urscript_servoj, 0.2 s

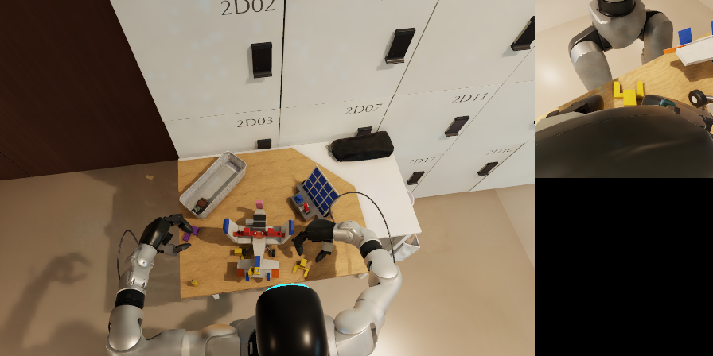R joints -49 -48 74 43 12 -49 23, 246 -101 72, -68 34 -65, 45 89 0, 40, tips -30 59 131, -30 106 127, -56 43 54. L joints -20 97 -41 2 -52 -11 -10, 283 234 205, -2 -76 -64, 100 -7 6, 25, tips 7 67 130, 3 98 132, 43 42 58. Camera -32 39 1115, 47 -3 -88, -7 -100 0
servoj([-0.8517, -0.8305, 1.2941, 0.7502, 0.2112, -0.8635, 0.3969]) # right
rq_move(147) # right
set_thumb([-0.030, 0.059, 0.131]) # right
set_index([-0.030, 0.106, 0.127]) # right
set_middle([-0.056, 0.043, 0.054]) # right
servoj([-0.3489, 1.6929, -0.7194, 0.0432, -0.8990, -0.1995, -0.1678]) # left
rq_move(187) # left
set_thumb([0.007, 0.067, 0.130]) # left
set_index([0.003, 0.098, 0.132]) # left
set_middle([0.043, 0.042, 0.058]) # left

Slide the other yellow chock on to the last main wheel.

rq_move(157) # right
set_thumb([-0.031, 0.058, 0.131]) # right
servoj([-0.3352, 1.6898, -0.7307, 0.0914, -0.9187, -0.1878, -0.1860]) # left
rq_move(171) # left
